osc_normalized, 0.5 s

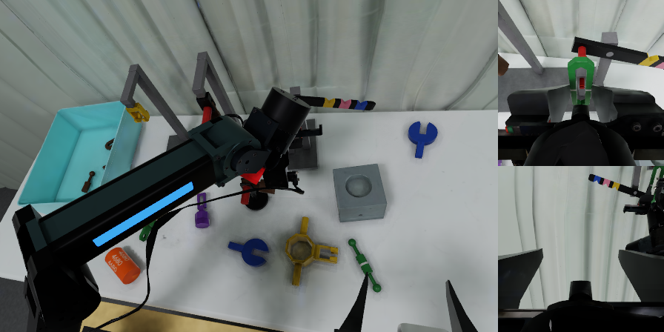R 249 -247 264, 100 3 -6, -3 100 0, 85. L 531 -29 189, 72 13 -69, 15 -99 -3, 28. Camera 165 -189 705, 45 32 -84, 20 -95 -26

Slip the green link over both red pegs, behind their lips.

[0.000, 0.000, 0.000, 0.000, 0.000, 0.000, -1.00, 0.056, 0.003, 0.008, 0.023, -0.041, 0.006, 1.00]
